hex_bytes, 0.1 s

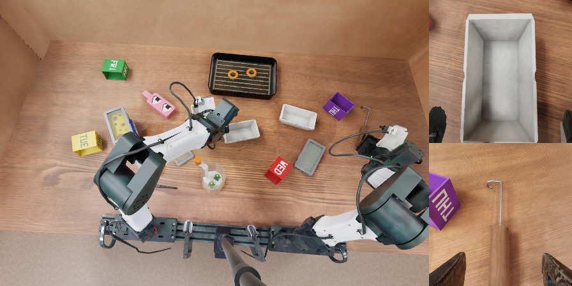R 559 767 322, 35 49 79, 92 -1 -40, 56. L -18 782 380, -12 83 55, 98 0 20, 91. Camera 858, 1 93 37, 100 -1 0

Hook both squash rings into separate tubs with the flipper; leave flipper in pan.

79E7FD88A8017E680A69680080080080080080008B
